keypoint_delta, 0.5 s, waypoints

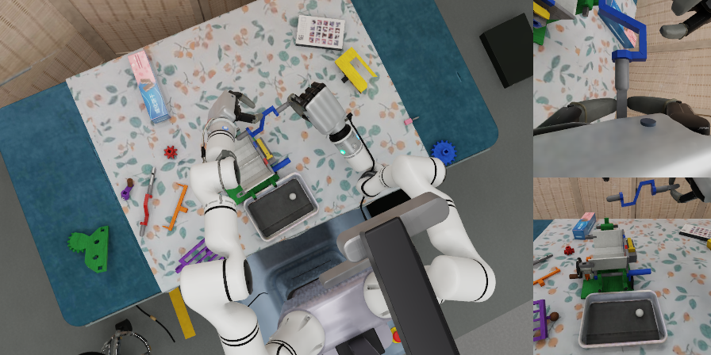R 62 1135 316, -80 48 36, -36 -86 36, 8, tips -11 80 127, -9 114 133, -17 87 82, -34 86 77, -53 91 74. L -22 1098 283, 80 59 10, -45 48 75, 29, tips -5 69 134, -4 121 141, 7 85 85, 25 87 81, 44 93 78. Camera 1385, 0 99 11, 100 0 0

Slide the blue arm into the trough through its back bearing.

R500500500497491504503505498t500500500m500500500 L515511499499499502496507507t500500500i500500500m500500500l500500500
